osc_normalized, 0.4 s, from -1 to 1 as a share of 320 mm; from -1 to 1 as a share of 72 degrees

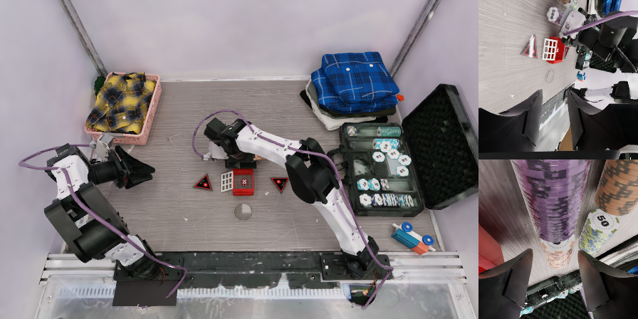R 374 -15 36, 38 -18 -91, 92 1 39, 56. L 244 304 159, 53 -71 -46, 19 -44 88, 33. Camera -179 21 955, 50 2 -87, 0 -100 -2

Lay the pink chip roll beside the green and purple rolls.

[-0.035, 0.012, 0.162, 0.001, 0.000, 0.000, -0.27, 0.000, 0.000, 0.000, 0.000, 0.000, 0.000, 0.25]
